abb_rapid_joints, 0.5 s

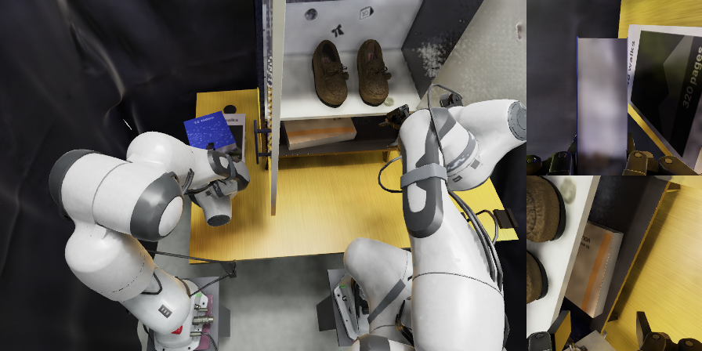R joints -26 -59 2 -158 32 120 29, 360 -354 412, 52 24 -82, -74 -34 -57, 62. L joints -39 7 13 -156 142 124 -83, 517 186 152, 94 13 -33, -32 -9 -94, 39. Camera -124 8 1118, 47 -1 -88, -6 -100 -2
T_ROB_R: MoveAbsJ [-25.9,-59.2,2.2,-158.1,32.4,119.6,29.0], vmax, fine, tool0;
T_ROB_R: g_MoveTo 62.1;
T_ROB_L: MoveAbsJ [-38.8,6.6,13.5,-155.6,141.5,124.5,-83.0], vmax, fine, tool0;
T_ROB_L: g_MoveTo 38.7;

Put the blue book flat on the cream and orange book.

T_ROB_R: g_MoveTo 61.6;
T_ROB_L: MoveAbsJ [-39.3,7.1,13.3,-155.9,141.3,123.3,-83.4], vmax, fine, tool0;
T_ROB_L: g_MoveTo 0.0;
